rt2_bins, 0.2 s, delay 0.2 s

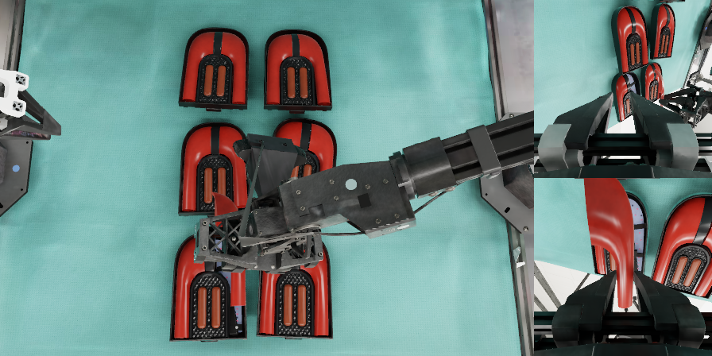R -155 18 149, -20 31 -93, -2 -95 -32, 19. L 0 257 230, 0 -63 -78, 5 -78 63, 20. Camera -192 -10 791, 23 -1 -97, 1 -100 1

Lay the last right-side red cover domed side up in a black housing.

0 125 128 115 122 130 130 255 128 128 128 127 127 128 179
